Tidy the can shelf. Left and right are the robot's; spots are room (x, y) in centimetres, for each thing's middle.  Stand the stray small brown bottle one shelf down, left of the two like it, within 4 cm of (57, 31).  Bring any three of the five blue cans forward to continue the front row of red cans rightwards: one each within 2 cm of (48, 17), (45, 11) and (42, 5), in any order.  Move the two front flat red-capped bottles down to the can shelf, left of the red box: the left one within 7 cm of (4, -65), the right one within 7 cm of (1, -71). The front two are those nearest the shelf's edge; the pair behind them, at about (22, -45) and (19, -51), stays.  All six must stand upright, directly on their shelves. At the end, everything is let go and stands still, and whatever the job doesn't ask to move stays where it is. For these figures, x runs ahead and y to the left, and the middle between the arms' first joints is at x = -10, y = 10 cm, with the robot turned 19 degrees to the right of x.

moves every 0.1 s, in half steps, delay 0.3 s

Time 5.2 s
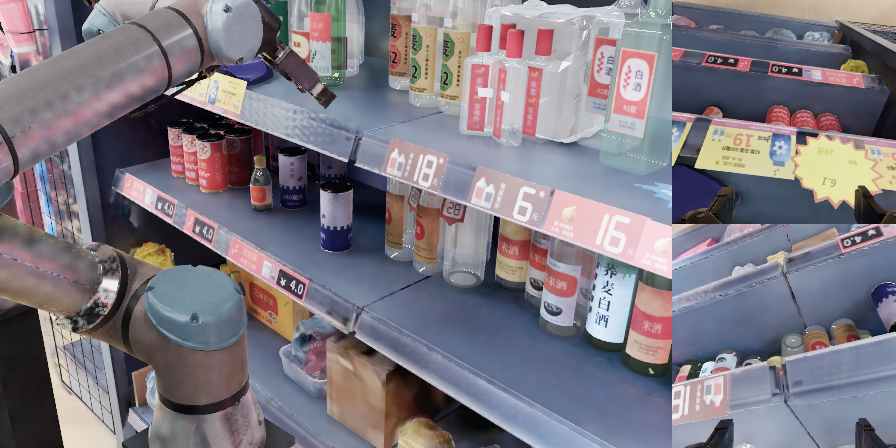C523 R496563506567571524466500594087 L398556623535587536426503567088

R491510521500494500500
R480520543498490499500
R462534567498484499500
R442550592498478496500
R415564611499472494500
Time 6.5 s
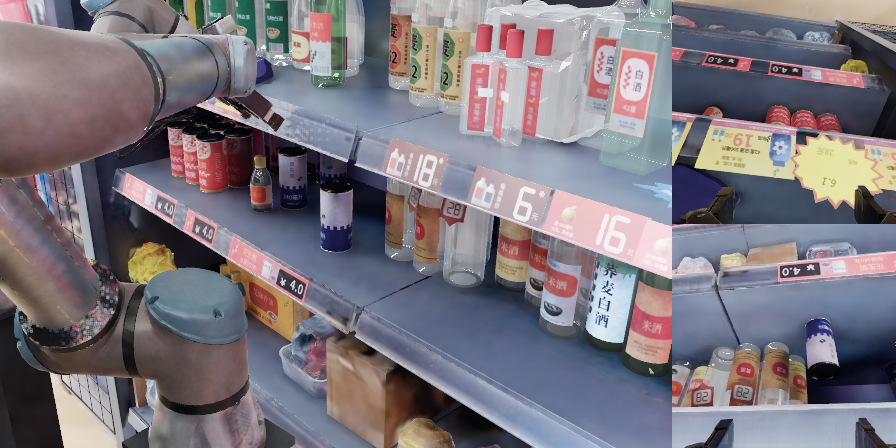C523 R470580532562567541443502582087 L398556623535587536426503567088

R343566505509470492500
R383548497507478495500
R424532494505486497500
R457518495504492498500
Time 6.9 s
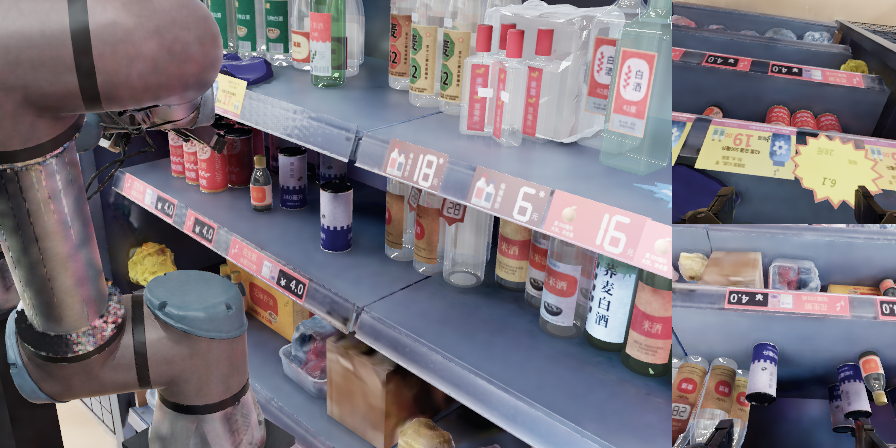C523 R446591539557563553430502572087 L398556623535587536426503567088

R478508498
R490504499
R494500501
hold
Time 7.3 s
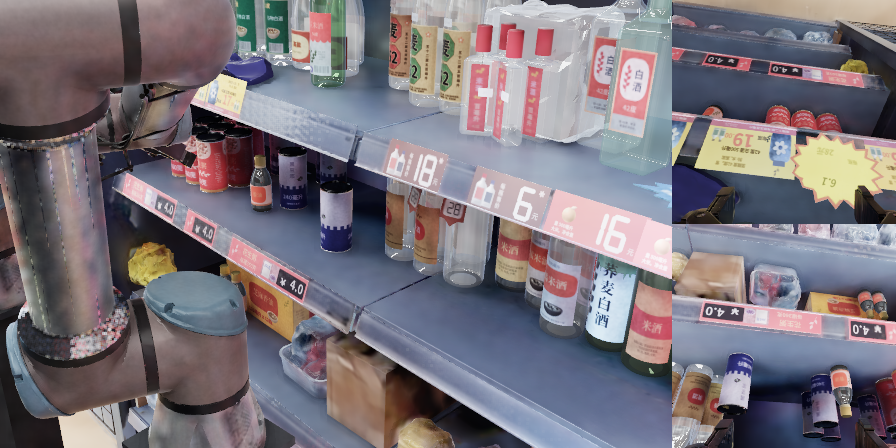C523 R435596538554560559425502567087 L398556623535587536426503567088

hold
hold
hold
hold
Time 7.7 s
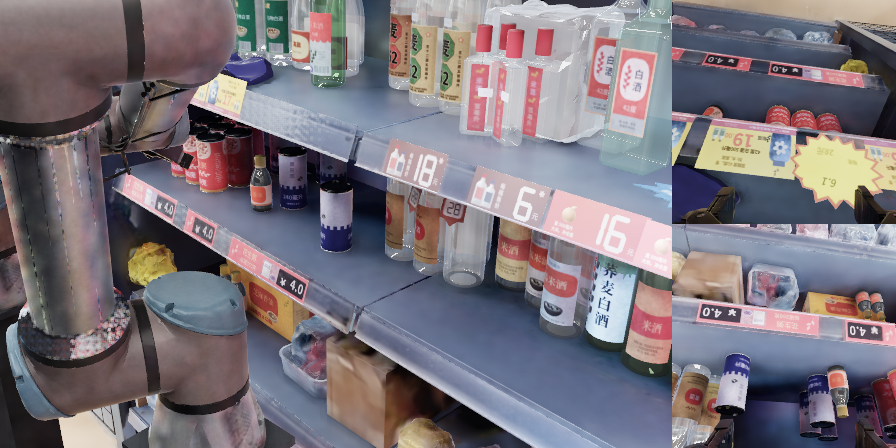C523 R434596538554560560425501566087 L398556623535587536426503567087

R501500508
R498502530
R496506561501500498500
R495512600504500498500
R497522638507500498500
R502538673509500495500
R513556698512500495500
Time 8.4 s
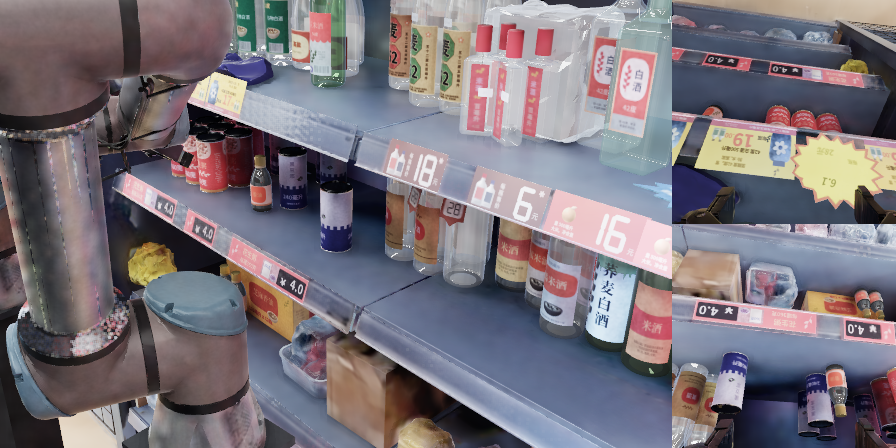C523 R433597541554560560425501566087 L398556623535587536426503567087

R525578714514500493500
R540600718515500492500
R553620711515500489500
R565638697515502489500
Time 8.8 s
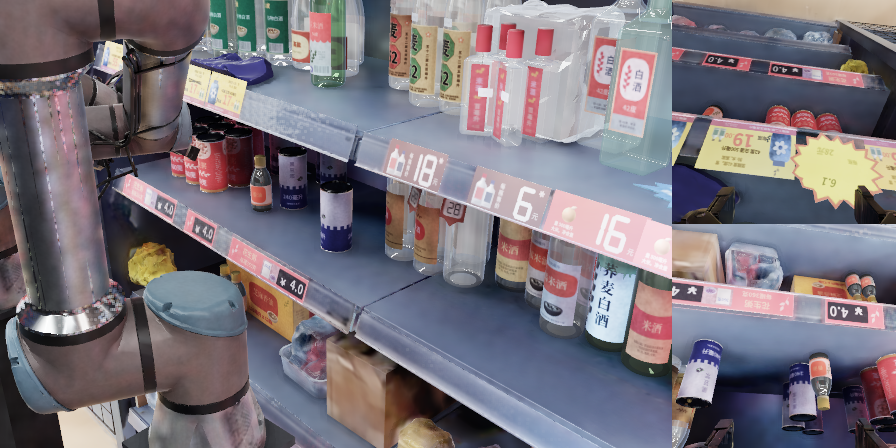C523 R433600560555557562425500566087 L398556623535587536426503567087

R576648675513502487500
R580648647513502487500
R577640616512502489500
R569622586509502489500
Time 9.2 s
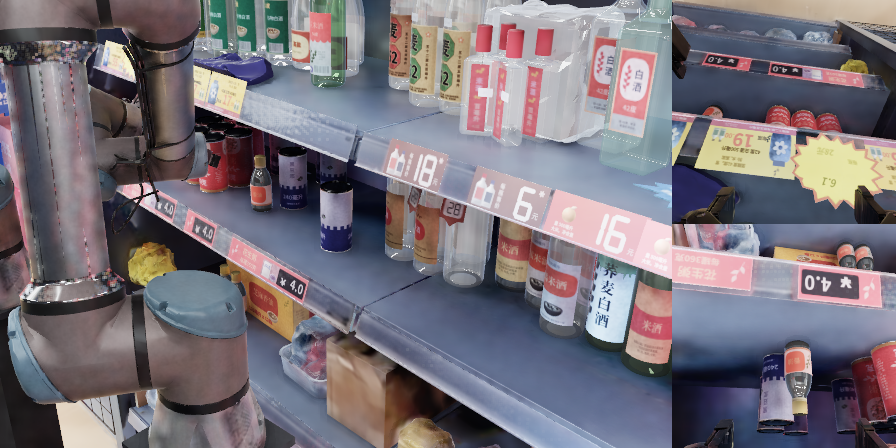C523 R439613586557550565425499566087 L398556623535587536426503567087

R554594558506502492500
R536562535505502494500
R520536519
R511520509
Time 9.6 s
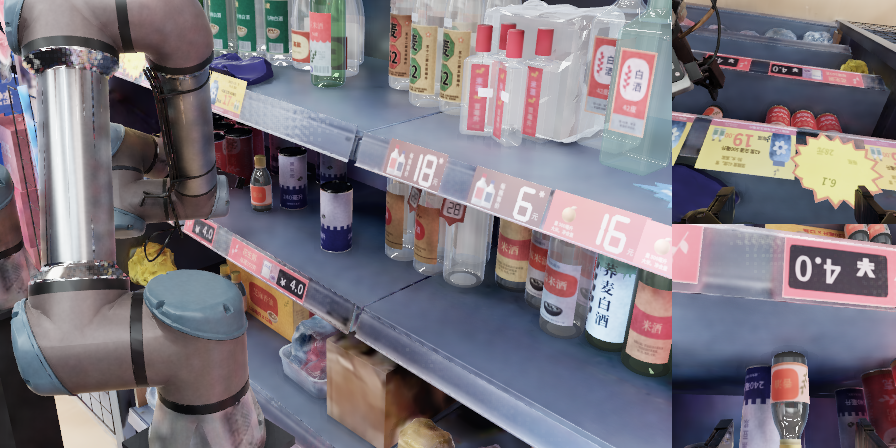C523 R447630602560544567426500567087 L398556623535587536426503567087

R506510505
R504504501
hold
hold
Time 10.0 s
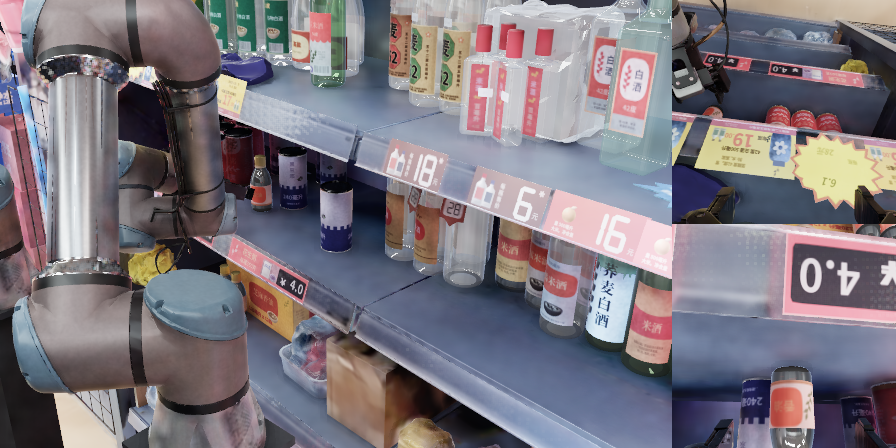C523 R451635605561542567426500567087 L398556623535587536426503567087

hold
hold
hold
R506504508499500502486
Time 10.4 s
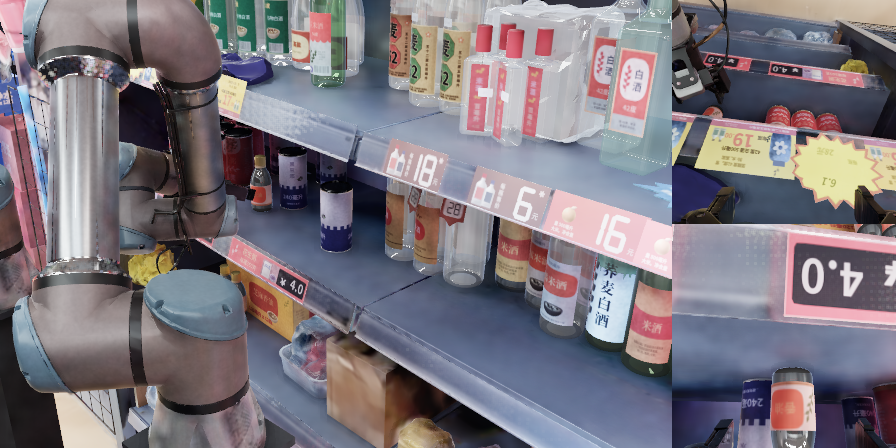C523 R451636605561542567426500568087 L398556623535587536426503567087

R514508517499502502486
R521510525499502502486
R526512532
R529514534500502500493
R530514536
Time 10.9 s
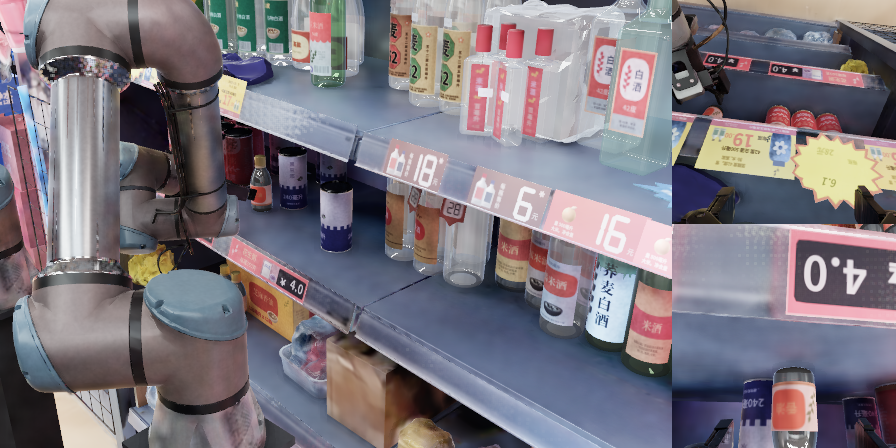C523 R452636606562542567427500568084 L398556623535587536426503567087

R524512530
R524512530500502500500
R523510529
R523510529
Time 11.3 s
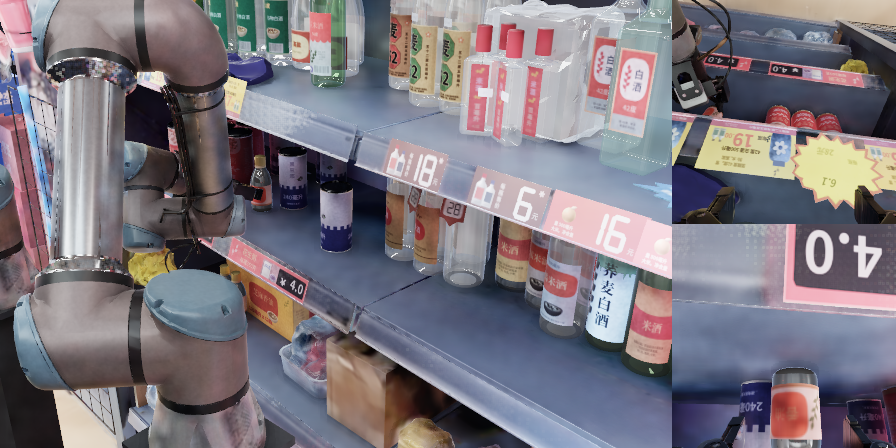C523 R455638609562542566427500568073 L398556623535587536426503567087

R523512529500504500500
R522510526
R519510524
R518510523
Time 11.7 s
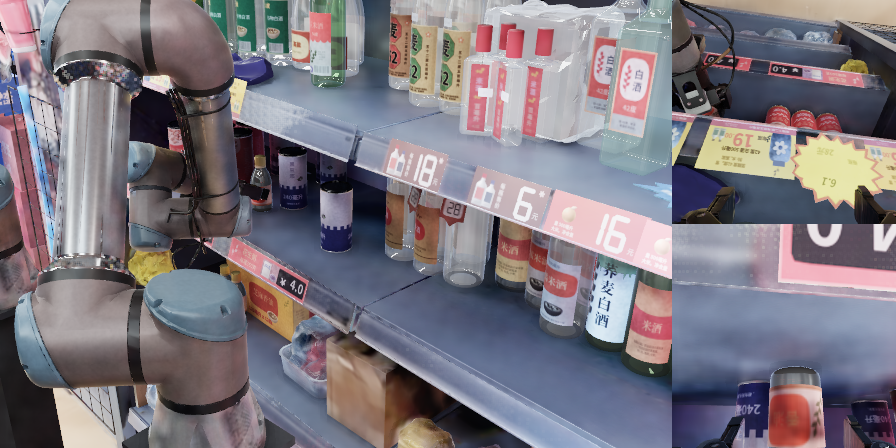C523 R458639613563542566428500569074 L398556623535587536426503567087

R517508520
R514508517
R513506516
R511506515
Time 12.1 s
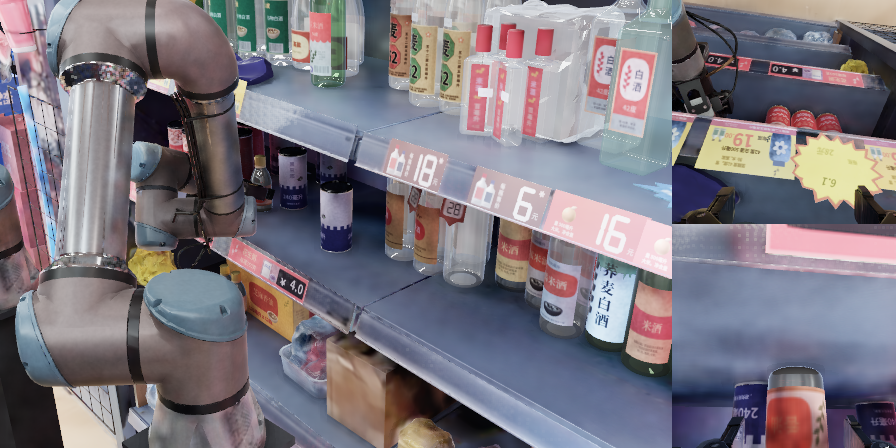C523 R461640616564542565429500570074 L398556623535587536426503567087

R507504511500502500460
R504502508500502500460
R501502506500500500460
R500500503
